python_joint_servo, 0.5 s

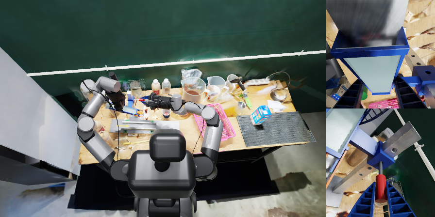R joints -101 -44 99 -80 140 11 101, 532 145 276, 35 88 -31, 72 -4 70, 18. L joints -110 72 -87 -70 118 95 -21, 440 267 303, -1 -10 -99, 100 -5 0, 48. Camera -181 -18 1344, 51 1 -86, -1 -100 -2
right.servo_j([-1.756, -0.759, 1.721, -1.398, 2.441, 0.189, 1.764])
right.gripper.move(0.018)
left.servo_j([-1.924, 1.251, -1.521, -1.217, 2.051, 1.657, -0.366])
left.gripper.move(0.048)

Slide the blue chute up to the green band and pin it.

right.servo_j([-1.762, -0.734, 1.717, -1.379, 2.437, 0.181, 1.769])
right.gripper.move(0.000)
left.gripper.move(0.030)
